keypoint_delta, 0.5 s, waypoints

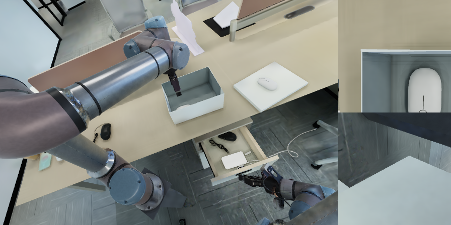R 150 890 134, -74 57 36, -65 -73 -18, 25. L -106 567 491, 6 97 -25, -23 25 94, 82. Camera 1012, -21 82 53, 97 25 0

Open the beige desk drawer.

R510500459481480496514516505 L499500500500501504503499496
